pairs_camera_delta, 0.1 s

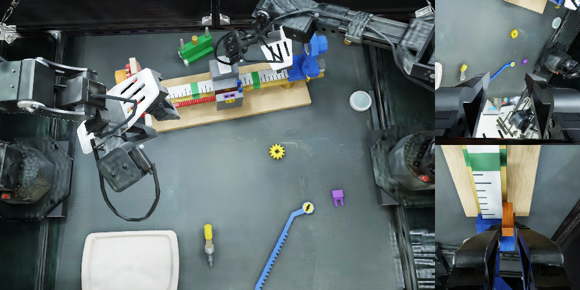R 153 -212 857, 24 21 95, -20 -95 26, 14. L -86 -33 565, 51 16 84, 77 -52 -37, 43. Camera 885, 0 -27 -96

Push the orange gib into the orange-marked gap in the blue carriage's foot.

R: position x=+11 y=-4 z=+1 rotation rx=-0.3 ry=+0.4 rz=+0.3 grip=-14 | L: position x=+0 y=+0 z=+0 rotation rx=+0.0 ry=+0.0 rz=+0.1 grip=+1
